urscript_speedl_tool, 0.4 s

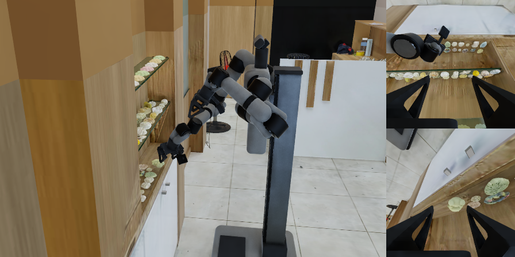R -128 773 1684, -32 89 33, -77 -4 -64, 70. L -5 493 1555, -56 83 7, -14 0 -99, 89. Camera 827, 0 34 94, 100 0 0

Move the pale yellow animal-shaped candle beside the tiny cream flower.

speedl(in_tool([0.005, -0.113, -0.063, -0.01, -0.02, 0.00]), a=5) # right
rq_move(0) # right
speedl(in_tool([0.000, 0.000, 0.000, 0.00, 0.00, 0.00]), a=5) # left
rq_move(2) # left
